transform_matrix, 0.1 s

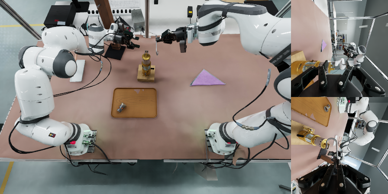R 546 -57 378, 11 94 -31, -29 33 90, 5. L 601 73 299, -30 -95 0, 0 0 100, 68. Camera -53 17 935, 35 1 -94, -1 -100 -1
right matrix: -0.950 -0.295 0.107 0.546 0.003 0.332 0.943 -0.057 -0.314 0.896 -0.315 0.378; gripper: 0.005
left matrix: 0.955 -0.002 -0.297 0.601 -0.297 0.004 -0.955 0.073 0.004 1.000 0.004 0.299; gripper: 0.068

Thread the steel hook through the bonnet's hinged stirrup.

right matrix: -0.981 -0.158 0.112 0.571 0.090 0.141 0.986 -0.017 -0.171 0.977 -0.125 0.388; gripper: 0.000
